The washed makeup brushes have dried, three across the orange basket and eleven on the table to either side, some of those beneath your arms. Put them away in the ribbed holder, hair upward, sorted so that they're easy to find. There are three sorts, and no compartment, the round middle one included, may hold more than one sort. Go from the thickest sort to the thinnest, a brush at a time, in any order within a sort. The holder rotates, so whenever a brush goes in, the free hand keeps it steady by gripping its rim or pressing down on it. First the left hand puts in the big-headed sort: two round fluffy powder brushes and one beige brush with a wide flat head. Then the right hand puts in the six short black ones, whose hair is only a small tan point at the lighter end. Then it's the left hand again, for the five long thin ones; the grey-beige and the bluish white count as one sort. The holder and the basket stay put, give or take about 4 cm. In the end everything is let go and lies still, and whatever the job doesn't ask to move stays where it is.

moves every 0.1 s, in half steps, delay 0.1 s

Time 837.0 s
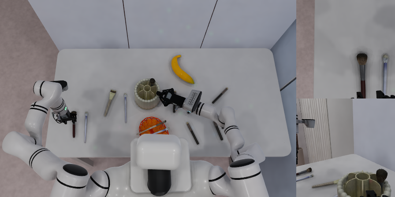C569 R512786367415525546547500588000e588740283 L410799335497600491600503508031e403712292

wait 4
L499516512
L498534524
L498554538
L499564546
L502556536
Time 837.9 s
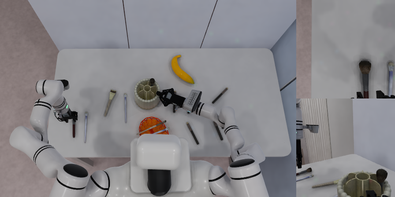C569 R512786367415525546547500588000e588740283 L409810341498599490600503508031e409714297

L508544524
L505532510
L502522502
L500512502500500502470
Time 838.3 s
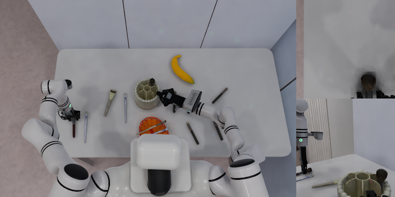C569 R512786367415525546547500588000e588740283 L410816343498600490600503508031e415716302

L498508502500500502470
L498500504502500500481
Re510494503 L498494504502500500488
Re510494503 L496494502500500500488
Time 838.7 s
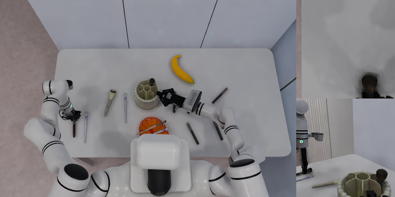C569 R511786367415525546547500588000e589740283 L410817344497600491600503508013e416716302

L496496500500500500488
L498498502
L498498504
L494500500
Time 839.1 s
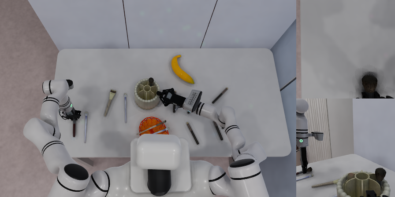C569 R512786367415526546547499588000e590739284 L410817344497600490600503507013e416716302

L496500500
hold
hold
hold
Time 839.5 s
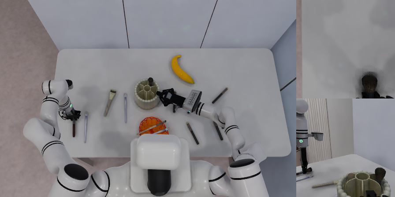C569 R512786367415525546548500588000e590739284 L410817344497600491600503507013e415716302

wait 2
L500484502
L500468502
L517450513510504495490
L535442522517510489490
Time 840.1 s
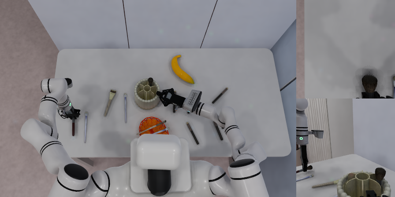C569 R512786367415525546548500588000e590739284 L411812345498600493600502507013e413715300

L556434530525516480490
L567430538529518478490
L583424545536522476490
L591424548540524473490
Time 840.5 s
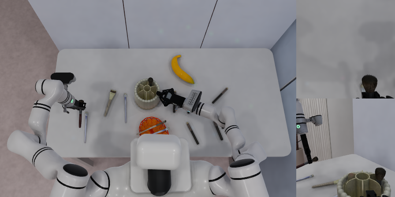C569 R512786367415525546547500588000e590739284 L427796355515598515599486490013e405715291

L597426548542526473490
L601426550544524473490
L610428551546524471490e517546459
L613432549548524469490e530556464
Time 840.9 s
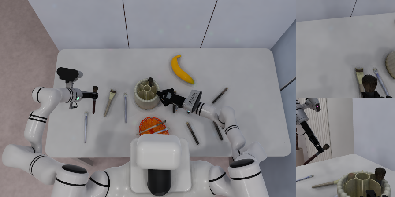C569 R512786367415525546547500588000e590739284 L447779367538583541591476465013e404720282

L621438544548522469490
L623436544546520469490
L623438546546518469490
Re510494503 L623442546544516469490
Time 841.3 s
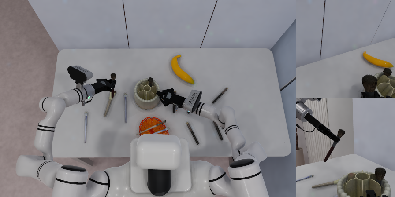C569 R512786367415525546547500588000e590739284 L471765377560555558578477442013e412730277

Re510494503 L619456540538512471490
L615462537536508472490
L600474528531506476490e584538505
L586486521525504478490
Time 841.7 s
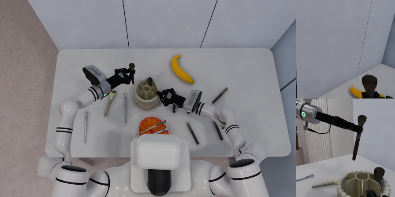C569 R512786367415526546547499588000e591738285 L489759384570530564570482431013e424738277

L553492511513502485490
L526494500499500490490
L506494500
L504498500
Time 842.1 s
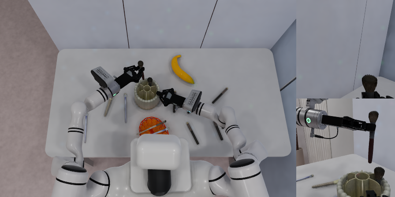C569 R512786367415525546548500588000e591738285 L497757386573519566569482429013e433741278

L504502500
L506502500
L504500500
L502498500
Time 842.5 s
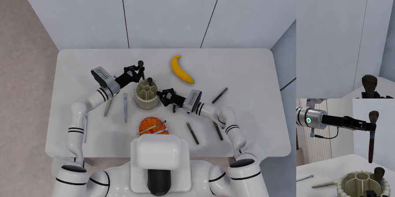C569 R512786367415525546548500588000e591738284 L497757386573519566568482429013e433741278

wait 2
R498498498 L500510498
R494496496 L498520496498502500490
R496502496 L497546492
R500508496 L497564492
